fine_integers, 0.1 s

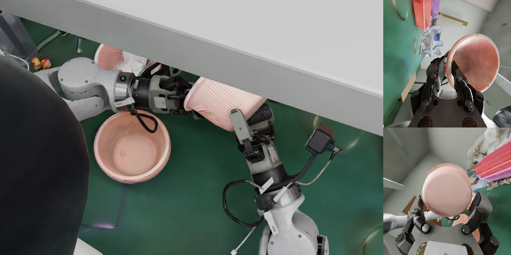R 440 -79 286, 63 71 31, 55 -13 -82, 116. L 454 -16 222, 35 -93 7, 23 16 96, 12. Camera 155 -126 949, 30 15 -94, 45 -89 0
44046,-7928,28551,-13217,1350,-10773,11598,45398,-1643,22229,14261,4631,688,1161

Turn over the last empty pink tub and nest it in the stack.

44053,-7927,28554,-13204,1349,-10781,12060,45406,-1647,22235,14285,4640,695,0
